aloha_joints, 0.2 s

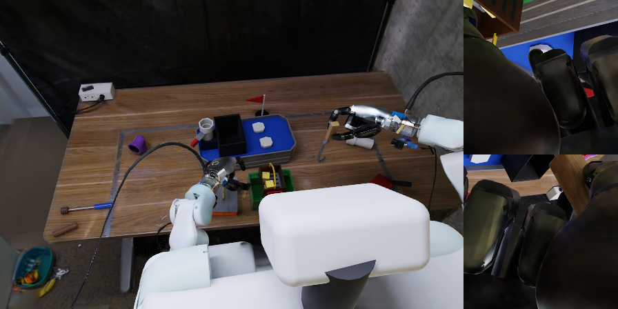R joints -82 -46 40 -132 17 -8 50, 399 -211 336, -6 91 -40, -100 -5 4, 15, tips 38 -145 240, 38 -169 240, 32 -137 143, 51 -142 133, 63 -144 118. L joints 83 25 15 -152 58 23 -45, 378 39 174, 8 -53 -85, 99 16 0, 52, tips -47 135 237, -47 198 237, -17 148 143, 1 155 132, 19 160 122. Camera -149 142 1039, 58 -7 -81, -12 -99 0
[1.450, 0.443, 0.263, -2.654, 1.017, 0.407, -0.777, 0.56, -0.047, 0.135, 0.237, -0.047, 0.198, 0.237, -0.017, 0.148, 0.143, 0.001, 0.155, 0.132, 0.019, 0.160, 0.122, -1.423, -0.797, 0.706, -2.309, 0.295, -0.138, 0.878, 0.16, 0.038, -0.145, 0.240, 0.038, -0.169, 0.240, 0.032, -0.137, 0.143, 0.051, -0.142, 0.133, 0.063, -0.144, 0.118]

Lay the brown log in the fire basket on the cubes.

[1.557, 0.436, 0.197, -2.703, 1.037, 0.449, -0.736, 1.00, -0.052, 0.121, 0.237, -0.054, 0.217, 0.236, -0.017, 0.148, 0.143, 0.001, 0.155, 0.132, 0.019, 0.160, 0.122, -1.423, -0.797, 0.706, -2.309, 0.295, -0.138, 0.878, 0.00, 0.038, -0.145, 0.240, 0.038, -0.168, 0.240, 0.032, -0.137, 0.143, 0.051, -0.142, 0.133, 0.063, -0.144, 0.118]
